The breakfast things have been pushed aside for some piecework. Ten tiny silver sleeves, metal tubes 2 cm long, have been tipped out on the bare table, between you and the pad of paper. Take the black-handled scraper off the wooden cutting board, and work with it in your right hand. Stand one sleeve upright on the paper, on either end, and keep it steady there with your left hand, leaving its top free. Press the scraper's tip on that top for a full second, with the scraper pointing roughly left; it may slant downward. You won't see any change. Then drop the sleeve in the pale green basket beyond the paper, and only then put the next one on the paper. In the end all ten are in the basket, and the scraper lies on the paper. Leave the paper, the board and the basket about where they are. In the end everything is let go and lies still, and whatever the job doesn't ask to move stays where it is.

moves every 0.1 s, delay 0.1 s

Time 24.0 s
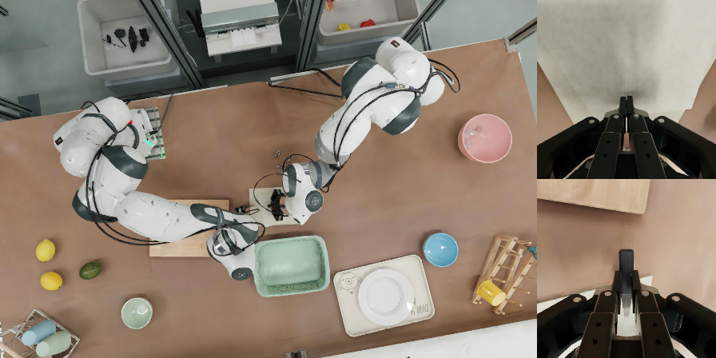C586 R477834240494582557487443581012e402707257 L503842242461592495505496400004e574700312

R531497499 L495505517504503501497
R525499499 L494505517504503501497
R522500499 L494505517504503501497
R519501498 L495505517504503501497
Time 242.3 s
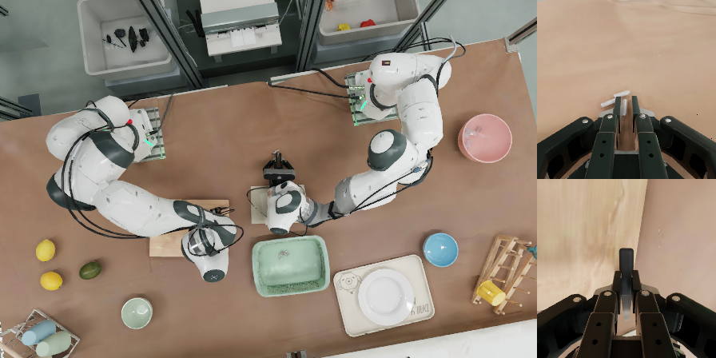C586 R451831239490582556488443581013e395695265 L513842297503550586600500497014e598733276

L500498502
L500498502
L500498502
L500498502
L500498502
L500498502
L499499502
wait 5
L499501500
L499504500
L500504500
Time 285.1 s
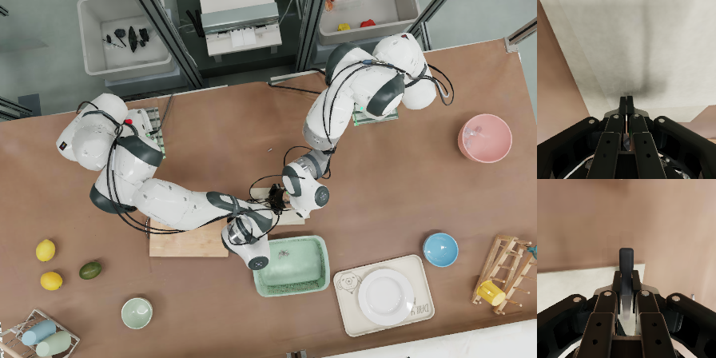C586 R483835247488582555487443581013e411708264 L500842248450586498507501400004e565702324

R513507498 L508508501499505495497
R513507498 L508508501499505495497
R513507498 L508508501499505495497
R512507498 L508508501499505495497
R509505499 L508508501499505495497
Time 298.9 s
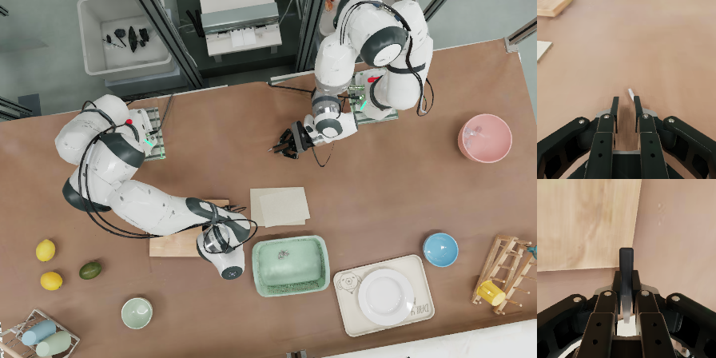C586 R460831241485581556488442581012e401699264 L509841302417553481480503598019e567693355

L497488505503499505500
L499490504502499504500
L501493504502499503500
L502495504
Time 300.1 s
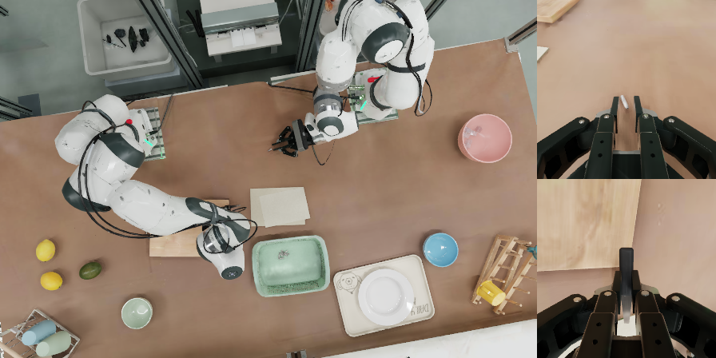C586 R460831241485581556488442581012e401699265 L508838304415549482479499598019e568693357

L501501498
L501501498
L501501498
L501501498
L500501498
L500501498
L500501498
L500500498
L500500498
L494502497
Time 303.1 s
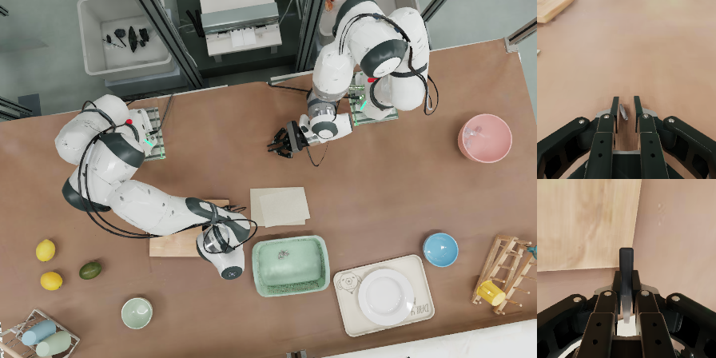C586 R460831241485582556488442581012e401699265 L503841303415550482480500598019e566694349

L500503497
L500501498
hold
hold
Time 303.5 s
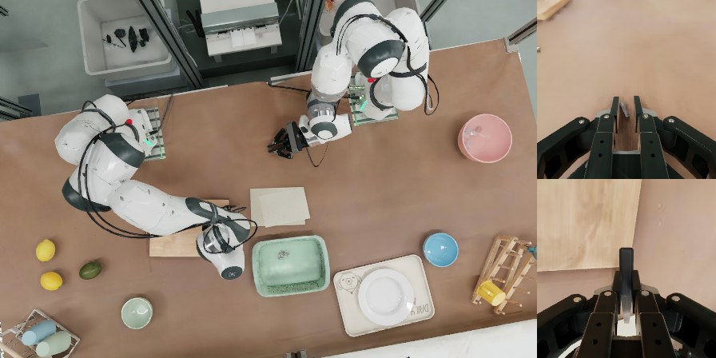C586 R460831241485582556488442581012e401699265 L503842303415550482480500598019e565695349

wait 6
L500499499
L500499498
L500499498
L500499498
L500499498
L500500498
L500501498
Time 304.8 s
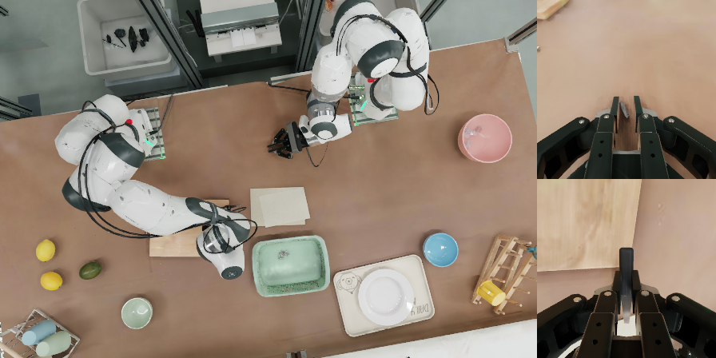C586 R460831241485582556488442581012e401699265 L503842303415550482479499598019e565695348

L500501498499499500481
L500501498499499500481
L501501498499499500483
L501501500
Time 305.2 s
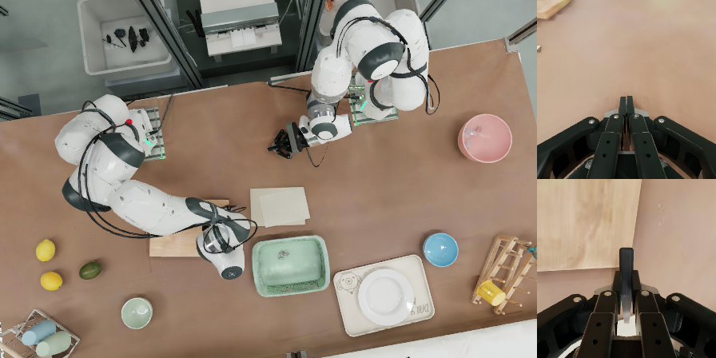C586 R460831241485582556488442581012e401699265 L503842303415549482478498598004e565695347

hold
L501501500
L501501500
L501501500
L501501500
L501501500
L501492500500500496497
L501483500501501494497
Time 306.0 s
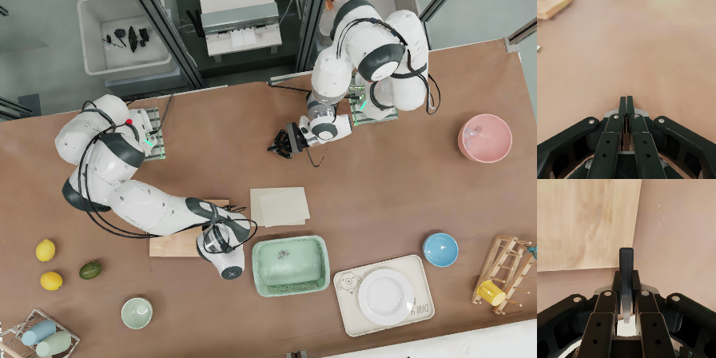C586 R460831241485582556488442581012e401699265 L503842302415549482478498598004e566694347

L499475488507500492497e532475501
L497467477513499491497e537473496
L495469484512503493497
L493474489513509493497
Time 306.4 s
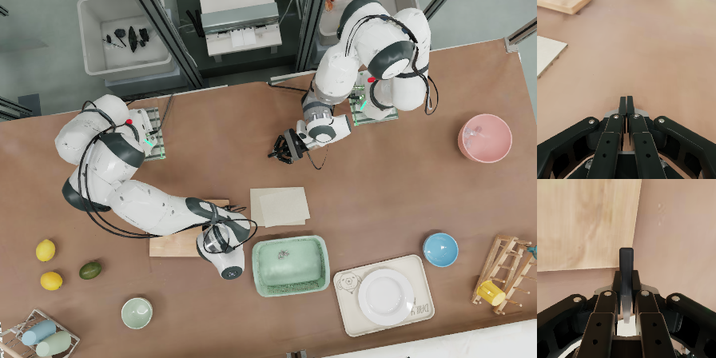C586 R460831241485582556488442581012e401699265 L503836291421555474463490592004e571691345

L494481491514513493497
L496486488514514492497
L497487479514513491497
L498487474514513490497
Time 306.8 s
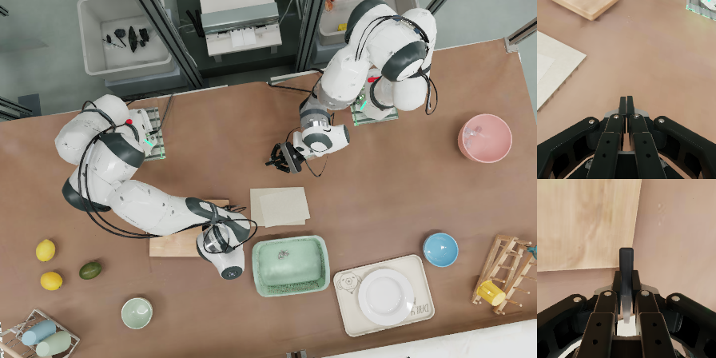C586 R460831241485582556488442581012e401699265 L500831283421559481459473587004e575688342

L498487475512513489497
L499487472511512488497
L500489471511511487497
L501491472510511487497
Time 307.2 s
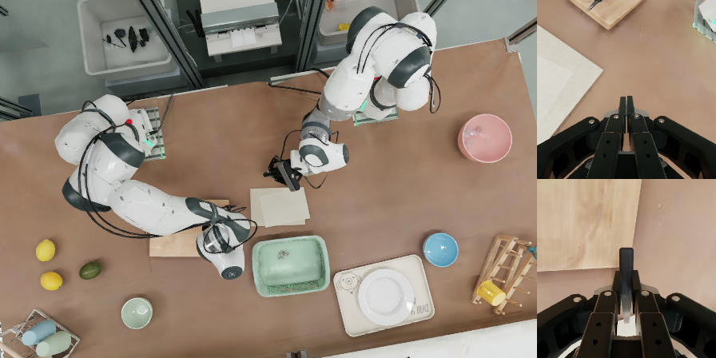C586 R460831241485582556488442581012e401699265 L498827273422562488455459579004e576688338

L504498483522498489497
L507505494534484490497
L508511505543474491497
L508513511548470492497
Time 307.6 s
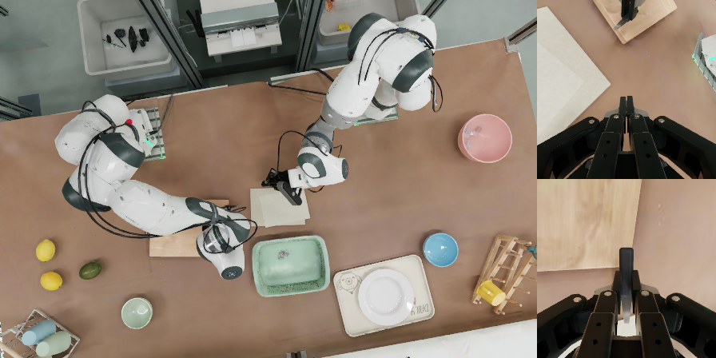C586 R460831241485582556488442581012e401699265 L497822264423563491442437551004e577688335

L508512512550468492497
L509510510549468492497
L509509508534482491497
L510507507534481492497e507498492
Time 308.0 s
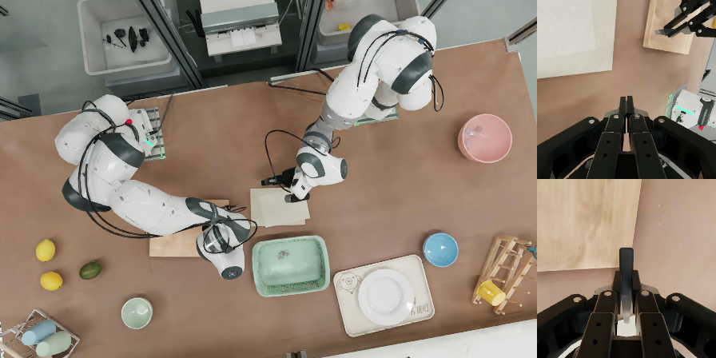C586 R460831241485582556488442581012e401699265 L496824265424564492440425473004e577689334

L509507507538477492497e508498491
L509506508545471493497
L509503508547468494497
L509501508548467494497
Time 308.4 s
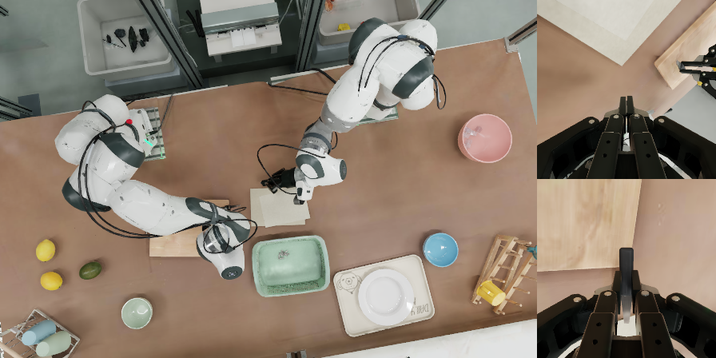C586 R460831241485582556488442581012e401699265 L496825265424565492462447424004e577689332

L509500509549467494497
L510503494533480487497
L511506480518493481497
L510506476506504480497
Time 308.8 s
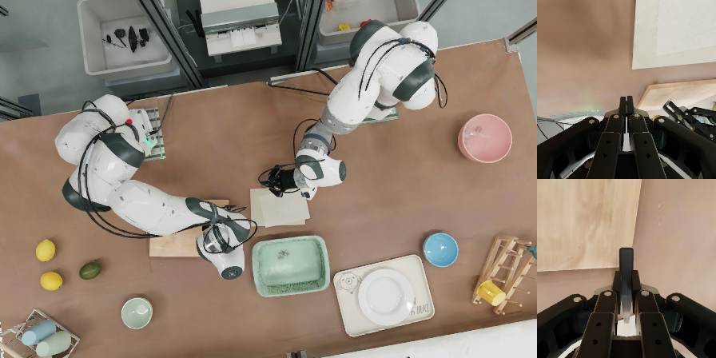C586 R460831241485582556488442581012e401699265 L497826263428569494506497400004e577689330

L509510467500509477497
L509517462499511474497
L510518466497512476497
L509521465495512477497
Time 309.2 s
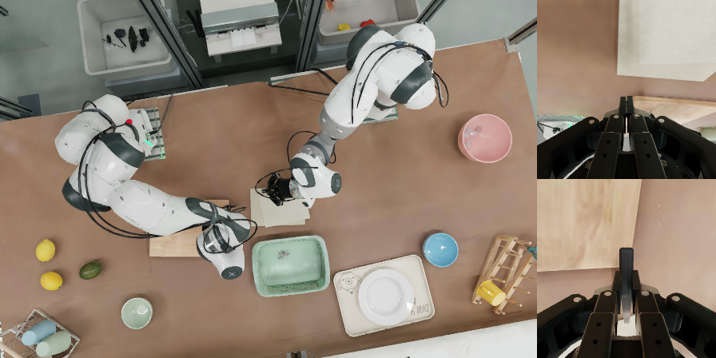C586 R460831241485582556488442581012e401699265 L497826255437578497512506401004e575692328

L511525467495512477497
R513504502 L511527475494513480497
R526508504 L510527482493514483497e484518490
R526508503 L510521490493516485497e490512492
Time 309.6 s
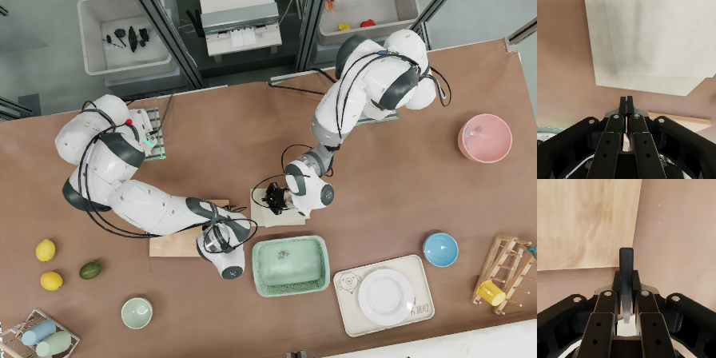C586 R461831241485582555487443581012e402700265 L497832248444583497516507401004e570697326

R533511503 L512516494493516486497
R535513501 L512511496493516488497
R535514500 L512508496492516488497
R530513499 L511506497492516489497
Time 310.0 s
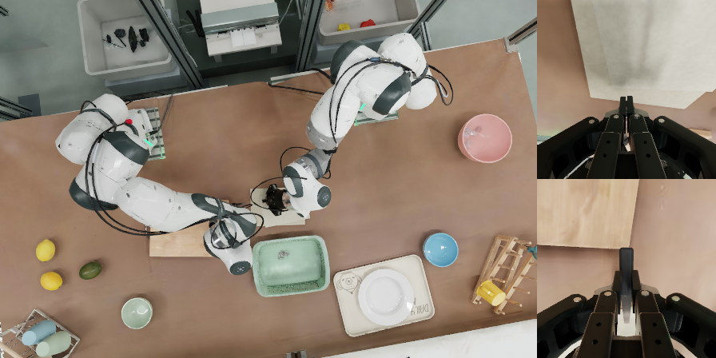C586 R468832243484583554487444582012e404701265 L498836248445584497516507402004e567699324

R522511498 L512507497492516489497
R516508498503502500490 L512509498492517489497
R512505498503502500490 L513510498492517489497
R511503499502502500490 L513511499492517489497
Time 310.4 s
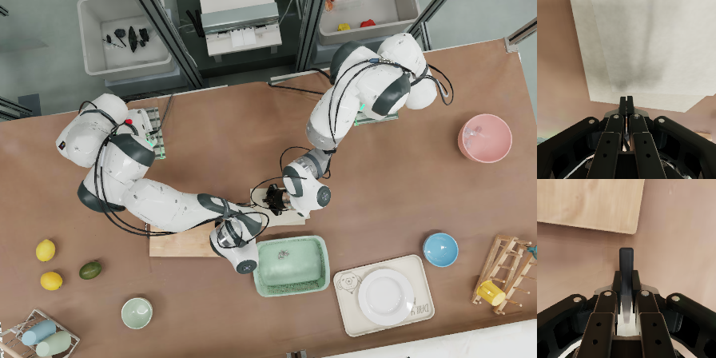C586 R471834243484583554486444582012e407704264 L498837248446584497516507402004e567700324

R510502499502502500490 L513511498492517490497
R510503499503502500490 L512510498492517490497
R509503500503501500490 L512508498492517491497
R507503501503501500490 L511507498492517491497
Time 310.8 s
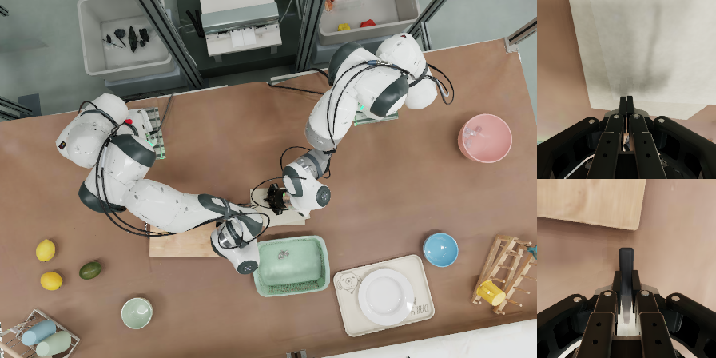C586 R473835242485583554487444582012e407705264 L499840249447585498516508402004e566700323

R504501501 L511507498492517491497
L511507498492517491497
R500497501 L511507498491517491497
R499496501 L511507498491517491497
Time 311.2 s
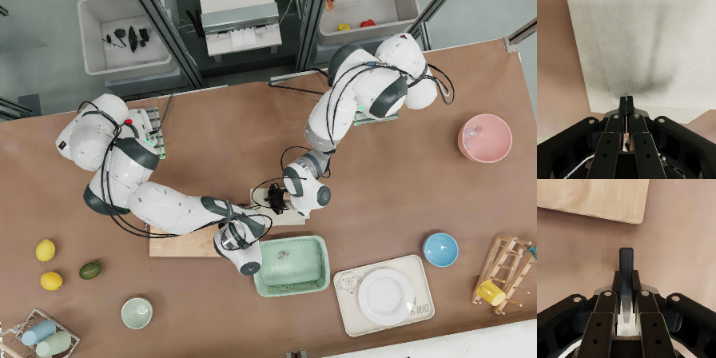C586 R474836242485582556488443581012e408707262 L499841249447585498516508402004e566701323

R499497501 L511506498492517491497
R499498502 L511506499492517491497
R499498502 L511505498492517491497
R499498502 L510504498492517491497
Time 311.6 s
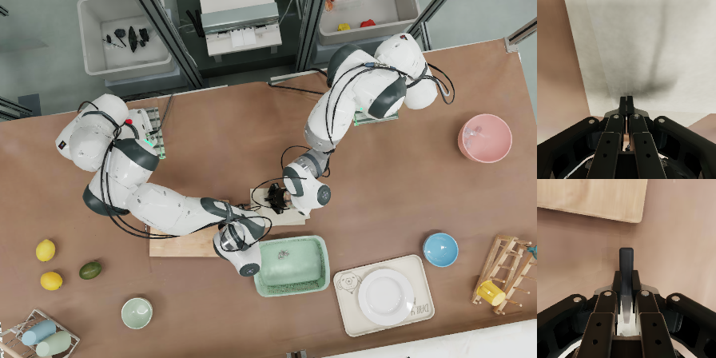C586 R474835242485581556488442581012e408707262 L500842249447585497517507402004e566702323

R498498501 L510503498492517491497
R498498501 L510503498492517491497
R498498501 L510503498492517491497
R498498501 L510503498492517490497
R498499501 L510503498493516491497
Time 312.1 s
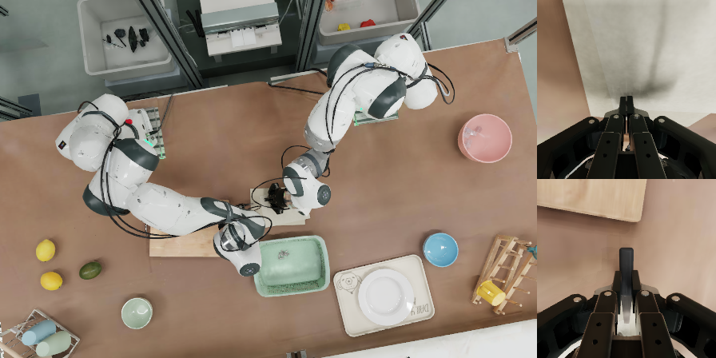C586 R474835242485581556488442581012e408707262 L500842249447585497515505401004e566702323

R498499501 L509503499494515491497
R497500501 L508503501495514492497
R497500501 L507503502496513493497
R498501501 L506503503497511494497
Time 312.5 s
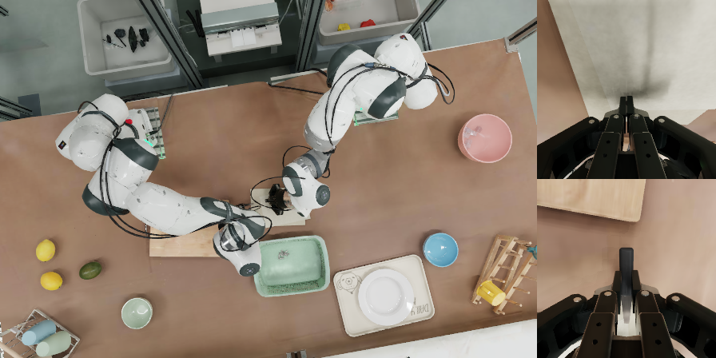C586 R474835242485582556488442581012e408707262 L501842248449586496511502401004e566702323

L506503503498510494497
L506503503499508495497
L505503503499506496497
L505503503500503497497
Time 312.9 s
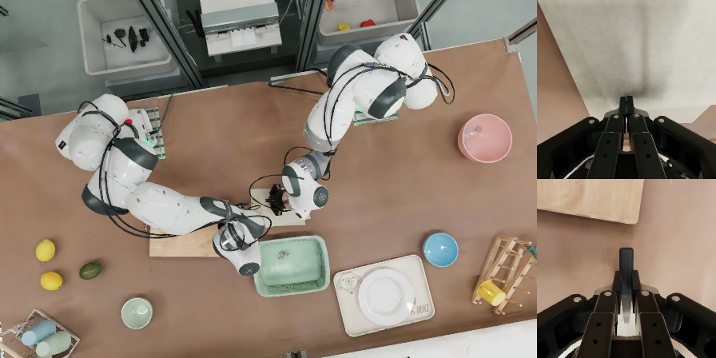C586 R474835243485581556488442581012e408706262 L501842248452588498503499400004e566702323

L505503503
L505503503
L504503503
R509500501 L504503503
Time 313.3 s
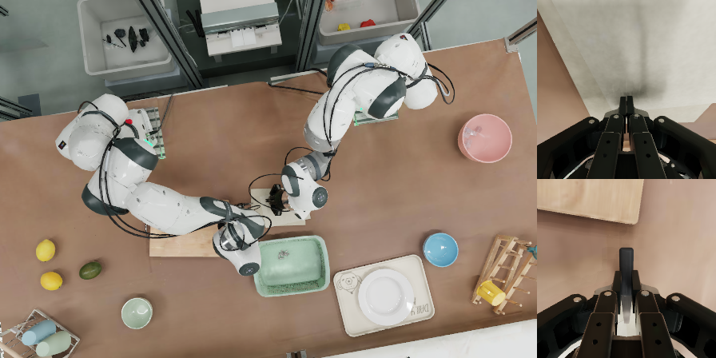C586 R474835243485581556488442581012e408706262 L501842248453588498502499400004e566702323

R518499503 L504503503
R526498504 L504503503
R532498504 L504503503
R528500502 L504503503
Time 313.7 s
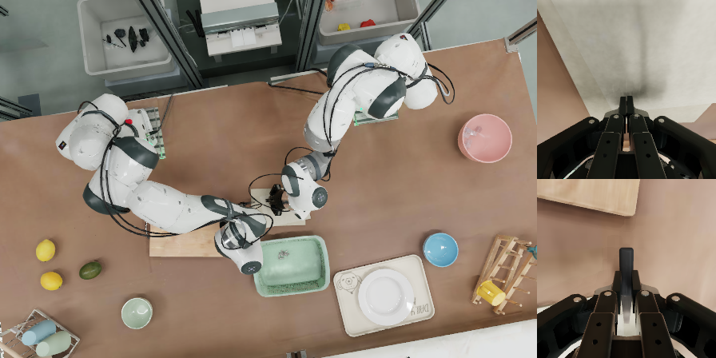C586 R477833244486582555486443581012e409707263 L501842248453588498502499400004e566702323

R526503501 L504503503
R524505501 L504503503
R523506500 L504503503
R521506501502502502490 L504503503
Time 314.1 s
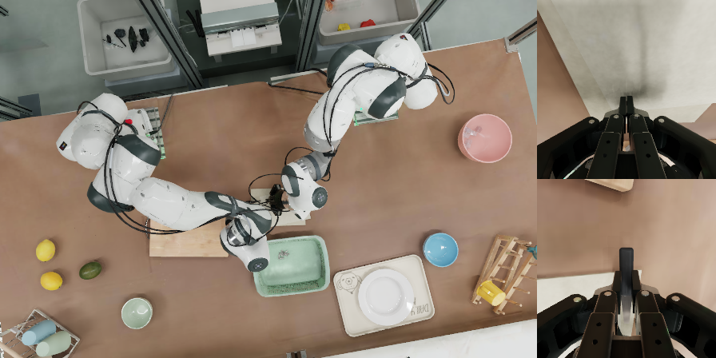C586 R482832245486583554486444582012e410707264 L501842248453588498502499400004e566702323

R518508501502502502490 L504503503
R516509501502501502490 L504503503
R512510501502501502490 L504503503
R510511501502501502490 L504503503
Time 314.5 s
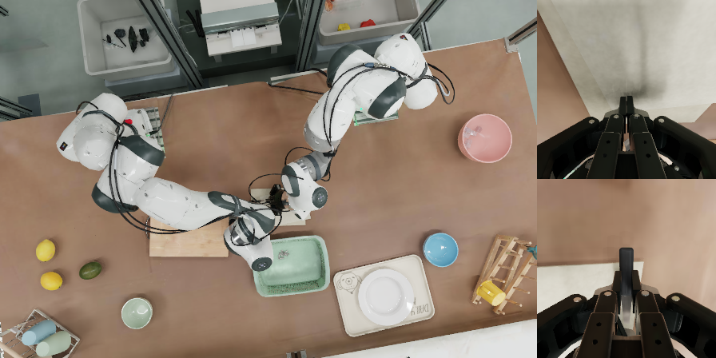C586 R485833246486583554486444582012e412709264 L501842248453588498502499400004e566702323

R508511501502501502490 L504503503
R507512500502502502490 L504503503
R508510500 L504503503
R508508499 L504503503
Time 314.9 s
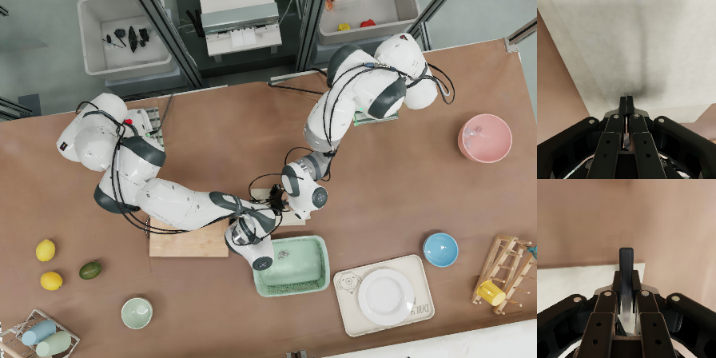C586 R485835246486582555486443581012e412710264 L501842248453588498502499400004e566702323

R509507498 L504503503
R509506498 L504503503
R509506498 L504503503
R509506498 L504503503
R509505498 L504503503
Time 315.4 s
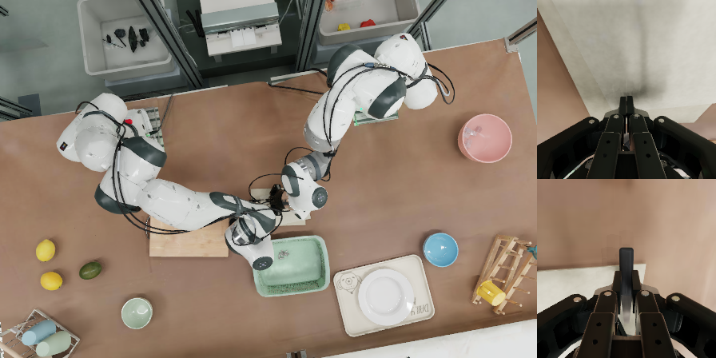C586 R485836246486582555487443581012e413711263 L501842248453588498502499400004e566702323

R507504499 L504503503
R503501499 L504503503
L504503503
R498497499 L504503503
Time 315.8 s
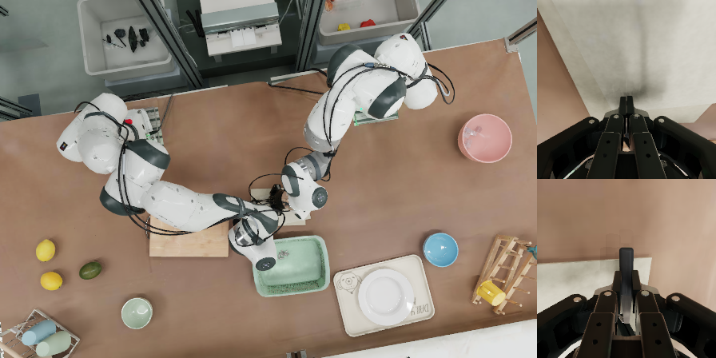C586 R487838246486582556488442581012e414714262 L501842248453588498502499400004e566702323

R498497499 L504503503
R498497500 L504503503
R498498501 L504503503
R498499501 L504503503
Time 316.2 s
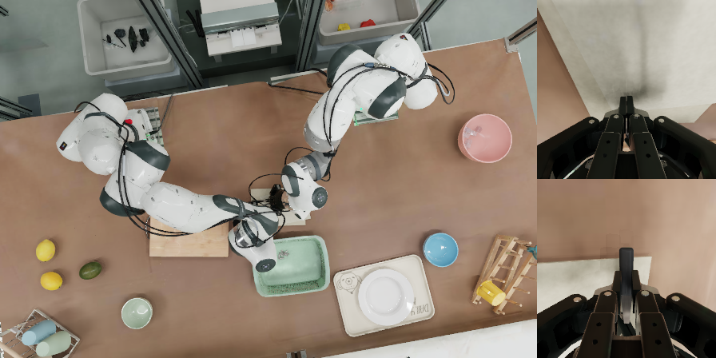C586 R488837246486581557488442581012e414714262 L501842248453588498502499400004e566702323

R498499501 L504503503
R497499500 L504503503
R497499500 L504503503
R497499500 L504503503
R497499500 L504503503
R497499500 L504503503
R497499500 L504503503
R497499500 L504503503
R497500501 L504503503
R497500500 L504503503
R499502500 L504503503
R501504499 L504503503
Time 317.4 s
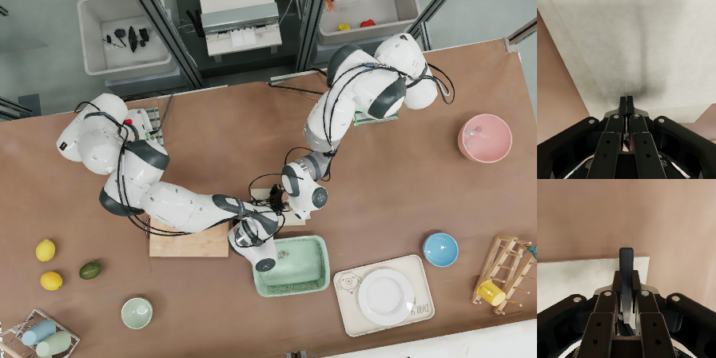C586 R487837246486581557488442580012e414714262 L501842248453588498502499400004e566702323

R503506499 L504503503
R504508498 L504503503
R504508498 L504503503
R504508498 L504503503
R503508498 L504503503
R501508498 L504503503
R501508498 L504503503
R502507497 L504503503
R502506497 L504503503
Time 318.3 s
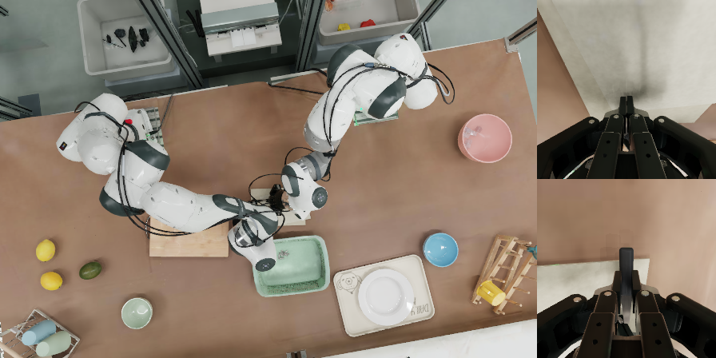C586 R487837247485581557488441580012e414714262 L501842248453588498502499400004e566702323

R503505497 L504503503
R503505497 L504503503
R503505497 L504503503
R503504497 L504503503
R503503497 L504503503
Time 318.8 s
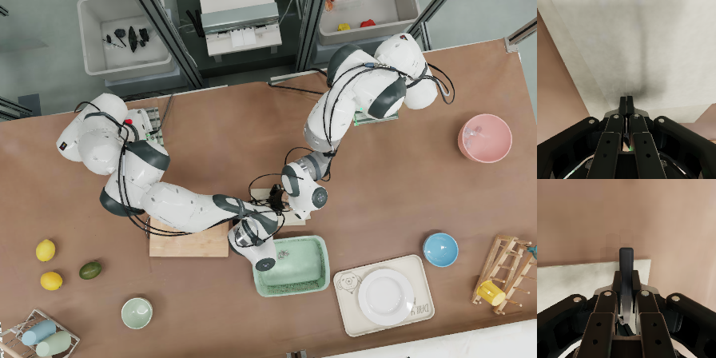C586 R487838246485581557488442580012e414714262 L501842248453588498502499400004e566702323

R503503497 L504503503
R503503497 L504503503
R503503497 L504503503
R503503497 L504503503
R503503498 L504503503
R502503498 L503503503
R502503498 L503503503
R502503498 L503503503
R502503498 L503503503
R502503498 L503503503
R497496498 L502500503
R493489497 L501498502
R480483494499499500490 L505486502
R467478492 L508473503
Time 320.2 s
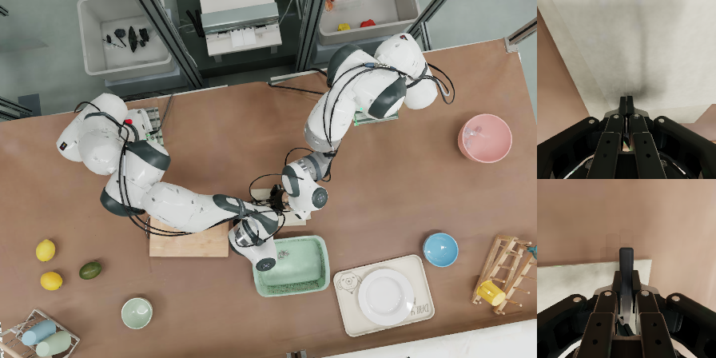C586 R487838246485581556488442581012e414714262 L502842247454589498502499400004e566701323

R454477491500499501490 L512464493
R447475495501498501490 L512455485
R447476499 L509453483501500504497
R459479505 L508456478502500504497
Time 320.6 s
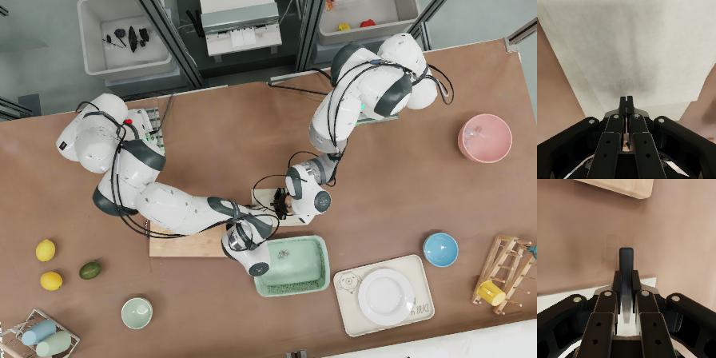C586 R477835240484583554489444582012e411710262 L507835242457590497502498400004e569698323

R472482509 L508461475502500504497
R482485511 L508464470502500504497
R486487511 L501471476502500504497
R488488510 L500470473501500504497
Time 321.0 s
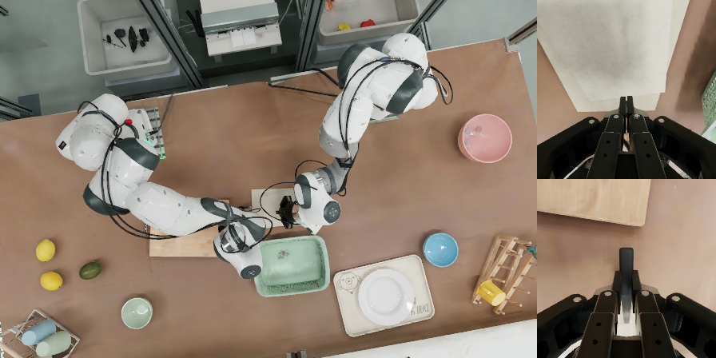C586 R473834240483582554489444582012e408707263 L513828233457590497503498400004e573696322

R488488510 L499469469501501504497
R489489509 L501467464501501504497
R491491508 L498472471501501504497
R494495506 L499476467501500504497
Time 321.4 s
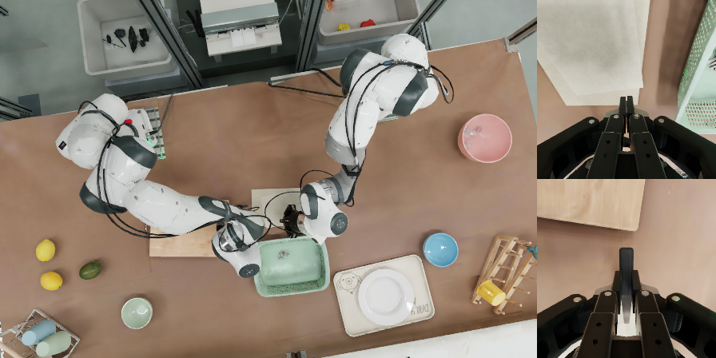C586 R471831241483582554487443581012e407705264 L516822225456590498503499400004e575696319

R497499503 L498479463501500503497
R500502501 L499480457
R503503500 L496484464e501511481
R504503500 L496490460e499516477
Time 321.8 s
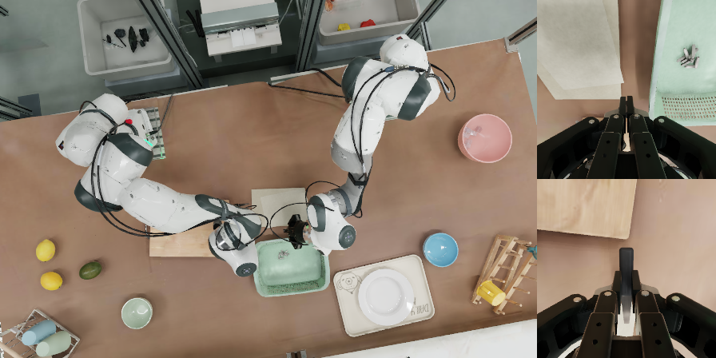C586 R469830242483582555487443581012e406703265 L519818217455589498504499400004e576697316

R505503500 L494493458
R505503500 L494495452
R504503500 L492495461
R503503499 L491503461
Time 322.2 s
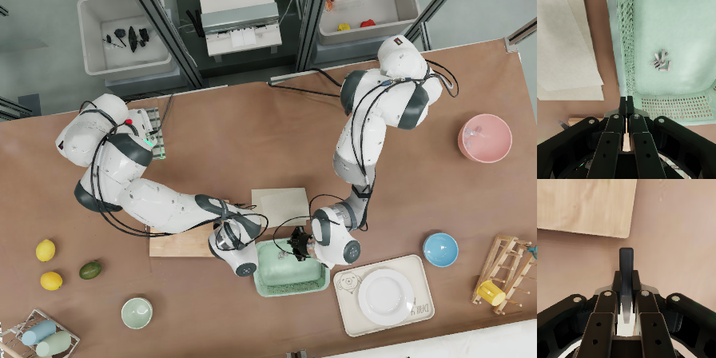C586 R470830242483582555487443581012e405703264 L523817204455589497504499400004e576702308

R503502499 L490511461
R503501499 L489512464
R503500499 L488521467500501503497
R504499499 L487528470500501503497
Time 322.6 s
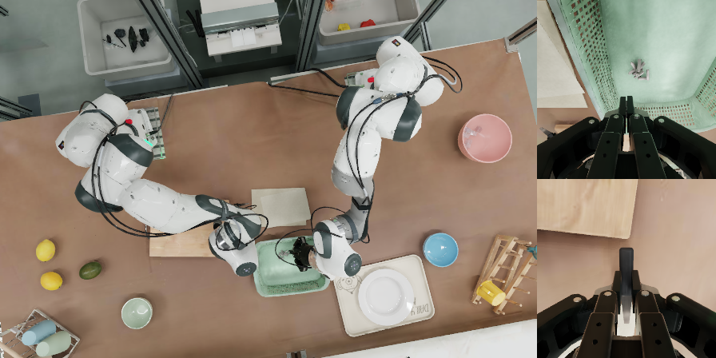C586 R470831242483582555487443581012e406703264 L525823195457590498504499400004e574710302

R504499499 L485523478500501504497
R503499499 L482512484500501505497
L480499488500501506497
L479475494499501507526
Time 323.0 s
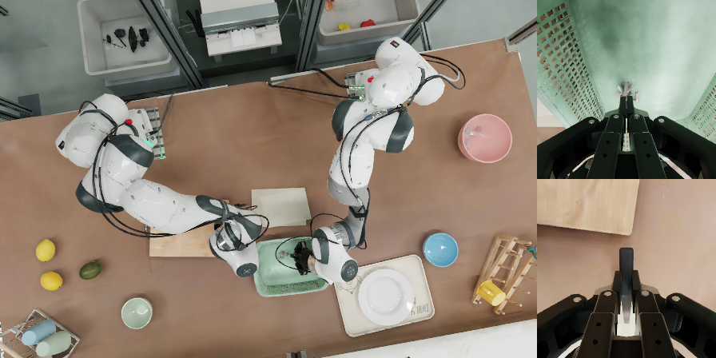C586 R471831242484582555487443581012e406704264 L526833191459591499504500400004e573716297

L479456498499501507526
R498499501 L480449502500500507524
R498499501 L487441508500500506512
R498498501 L494439514500501505500
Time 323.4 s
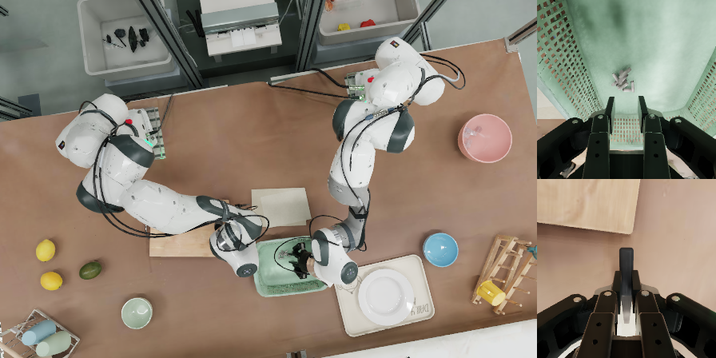C586 R471831242484582555487443581012e406704264 L523825190456590497504499400029e574714298

R498498501 L499445519501501503500
R510500502495500500490 L511452525501501503500
R522501503489500498490 L521459529502501503500e523458524
R531502504485501498490 L526465531502501503500e526459524
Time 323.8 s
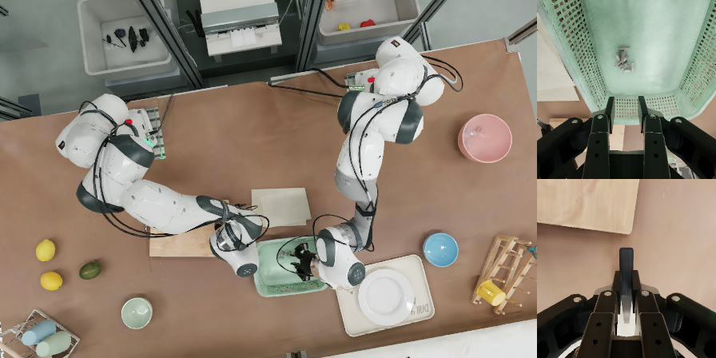C586 R472831242484583554487444582012e407704265 L527813192456590497504498400029e577706302

R536502506481501497490 L530467532501501504500
R535501505479500498490 L532466531500502504500
R530500503478499498490 L532467530499502504500
R526500501478499498490 L532467529499503504500
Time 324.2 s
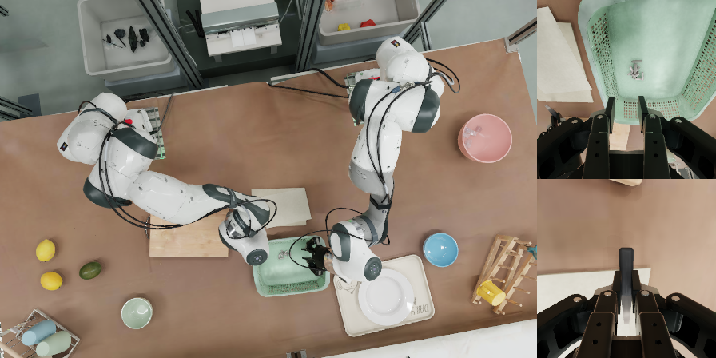C586 R486833244489590541486458590012e410703269 L539808199457590498506501400029e584698307

R524500500477499498490 L532468529498503504500
R521500499478500498490 L530469528498503504500
R522500499478499498490 L530468529498503504500
R524499499477499497490 L530468529498503504500
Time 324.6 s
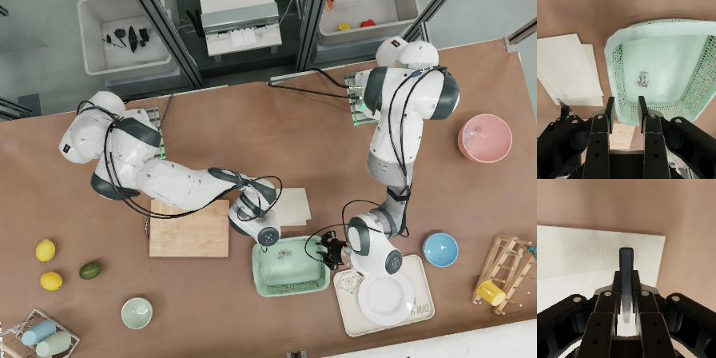C586 R497834246492597525486474596012e413703275 L551803205457590499506501400029e591690313

R524499499478499497490 L528468528498503504500
R519502499481499497490 L528467528498503505500
R515506498484499498490 L528467528497503505500
R511509496486499498490 L527468528497503505500
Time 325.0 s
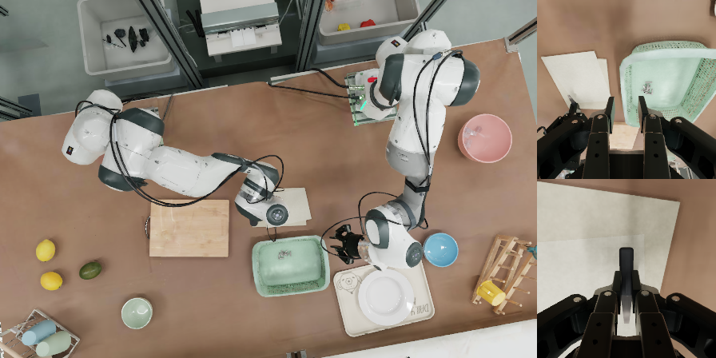C586 R505835247494599510486489598012e416703280 L562798210457590499506502400029e598685318

R506514493489499499490 L515473522497503505500
R502518493491499499490 L503478515497503505500
R499516493493499499490e509505511 L494483509497504504500
R499513493494498500490e508504512 L490487505497504503500
